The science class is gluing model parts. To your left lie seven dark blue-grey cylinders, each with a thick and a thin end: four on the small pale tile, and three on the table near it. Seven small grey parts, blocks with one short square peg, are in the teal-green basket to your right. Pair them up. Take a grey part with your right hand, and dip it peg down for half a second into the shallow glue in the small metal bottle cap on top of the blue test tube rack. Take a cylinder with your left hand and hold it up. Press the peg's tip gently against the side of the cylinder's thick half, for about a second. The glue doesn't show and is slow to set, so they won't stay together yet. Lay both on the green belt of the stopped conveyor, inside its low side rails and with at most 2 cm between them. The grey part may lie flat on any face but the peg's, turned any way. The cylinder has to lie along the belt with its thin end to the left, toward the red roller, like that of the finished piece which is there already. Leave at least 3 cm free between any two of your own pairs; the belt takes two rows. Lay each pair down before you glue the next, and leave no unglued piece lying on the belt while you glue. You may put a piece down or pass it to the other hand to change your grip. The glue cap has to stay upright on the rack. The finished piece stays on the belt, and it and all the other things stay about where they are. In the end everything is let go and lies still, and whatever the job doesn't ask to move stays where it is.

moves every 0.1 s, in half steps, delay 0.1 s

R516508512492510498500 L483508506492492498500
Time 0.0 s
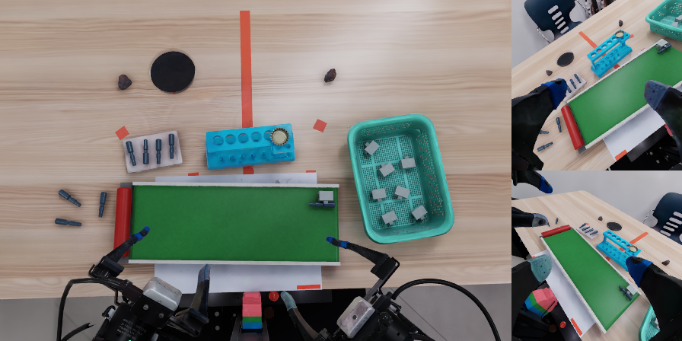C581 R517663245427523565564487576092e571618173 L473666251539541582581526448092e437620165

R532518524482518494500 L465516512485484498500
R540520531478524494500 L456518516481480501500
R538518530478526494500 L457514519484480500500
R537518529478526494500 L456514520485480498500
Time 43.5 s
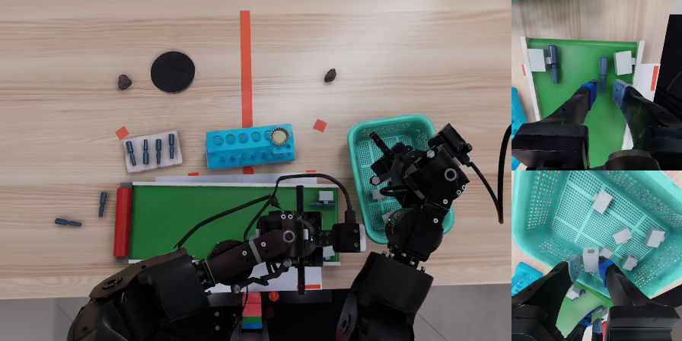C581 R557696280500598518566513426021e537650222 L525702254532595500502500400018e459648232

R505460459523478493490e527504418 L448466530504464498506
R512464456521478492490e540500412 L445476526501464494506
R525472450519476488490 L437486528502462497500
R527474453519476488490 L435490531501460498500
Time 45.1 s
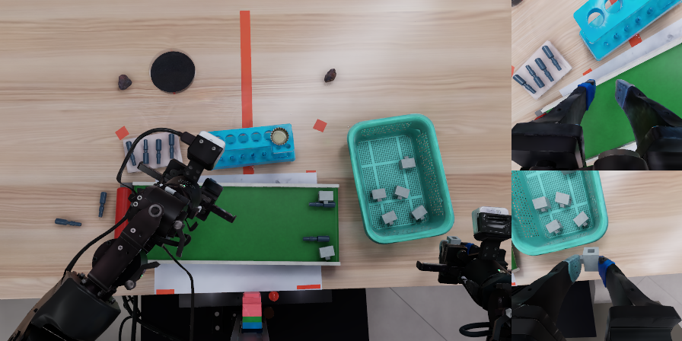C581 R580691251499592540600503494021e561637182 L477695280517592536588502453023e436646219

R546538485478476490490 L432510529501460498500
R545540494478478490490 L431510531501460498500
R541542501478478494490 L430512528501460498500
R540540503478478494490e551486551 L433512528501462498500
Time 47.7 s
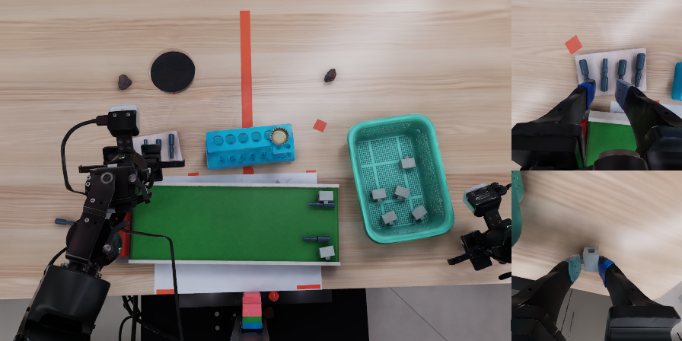C581 R598712252498600501594501535021e581633210 L450704292497591542600500506023e438646221

R503500499499500497521 L506510501470500499500
R499498502500500500515 L504508505466500499500
R499496502 L503510502464500498500
R504468505e525468494 L498516499477498500500
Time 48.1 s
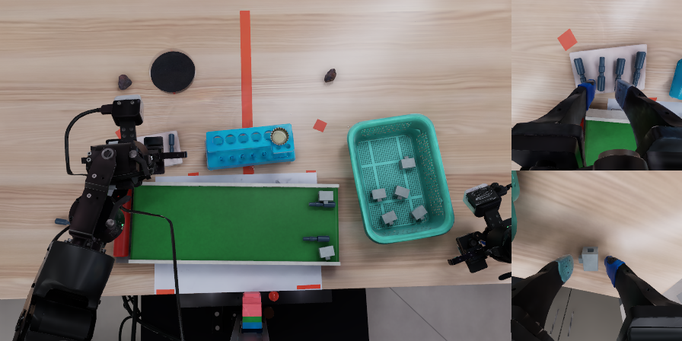C581 R599712252500600500594500535040e581632209 L451705292499597524600499506023e440645228

R510440506e538448487 L498518499492500502500
R518442506 L499516495
R505474503501542498500 L499516495
R498494499500588500500 L499516497
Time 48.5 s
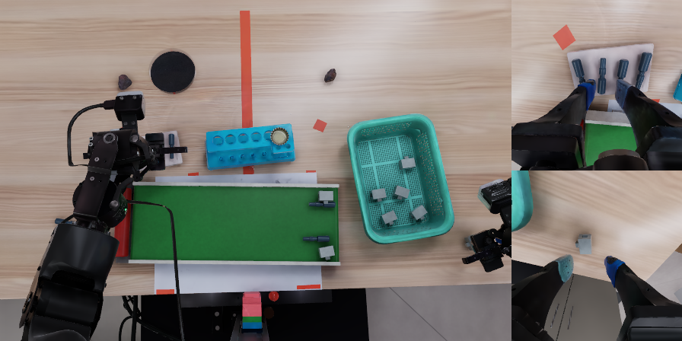C581 R601703253500600500596499529040e585626208 L451708293499598518600500507023e442644232

R494500499501606503500 L500514496
R492500502502608501500 L499512497
R495500501502608501500 L498508499500500500476
R494500503502606504500 L498506499500500500476
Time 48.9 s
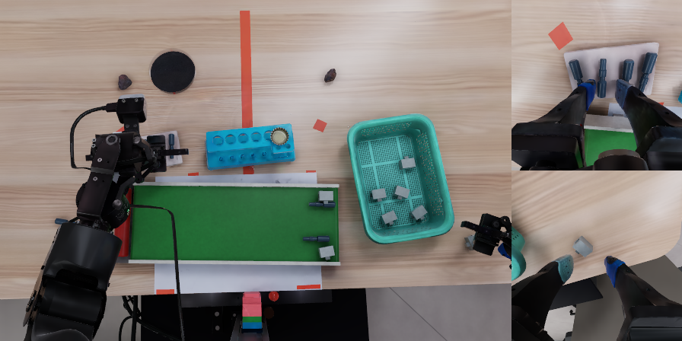C581 R601703252502600500590498456040e582630207 L451710292499598517600500507017e443644233

R494500503502608504500 L501502498500500500489
R495500504503608502500 L499502497500500500492
R494510506503562502500 L500486496500500500492
R495520509503518502500 L501468498500500500492
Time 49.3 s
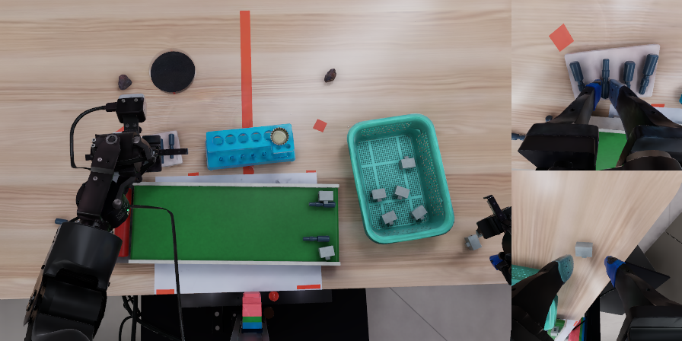C581 R601704252501600499539499408040e578635206 L452710293499598518600500506008e443644232

R497514505 L489452484500488500492
R496506502 L477444468501478503492
R498500503 L478456466502480501492
R498500503e488512505 L477470461503482499492
